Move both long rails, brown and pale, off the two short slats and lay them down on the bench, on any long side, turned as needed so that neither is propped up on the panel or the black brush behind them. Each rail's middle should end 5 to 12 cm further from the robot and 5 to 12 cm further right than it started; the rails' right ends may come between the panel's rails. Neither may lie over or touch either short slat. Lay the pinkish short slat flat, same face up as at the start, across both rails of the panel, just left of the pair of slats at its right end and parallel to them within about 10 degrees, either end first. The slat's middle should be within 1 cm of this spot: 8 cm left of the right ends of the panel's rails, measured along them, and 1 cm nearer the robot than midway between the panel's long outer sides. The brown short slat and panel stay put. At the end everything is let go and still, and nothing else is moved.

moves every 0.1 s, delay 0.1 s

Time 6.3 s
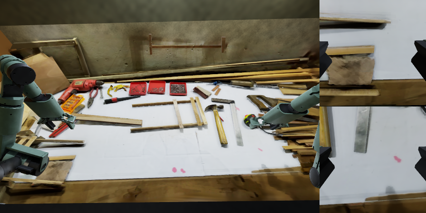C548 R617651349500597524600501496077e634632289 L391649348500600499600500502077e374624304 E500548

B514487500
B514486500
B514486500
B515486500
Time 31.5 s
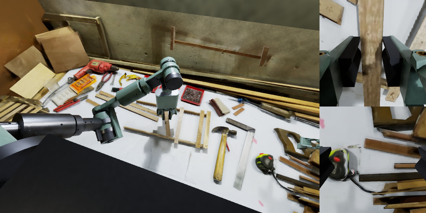C553 R643648302508597523592501461077e638628239 L511669354501600499600499501022e444618333 E520554

L549499486501513500500e529472515
L542499489501512500500
L537501490500510500500
L536501489500509500500
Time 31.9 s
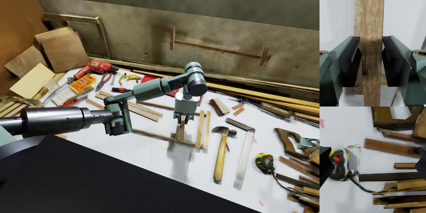C553 R643648302508597523592501461077e638628239 L529669349501600500599499483022e456608336 E520554

L532501490500509500500e521475507
L529500491500508500500e518474510
L515499498501504500500
L505499500
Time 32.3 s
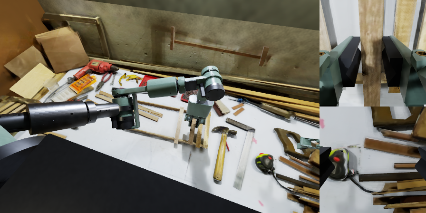C553 R643648302508597523592501461077e638628239 L541669345501600500596499473022e464601337 E520554

hold
hold
L499507498
L499513496
L499514496
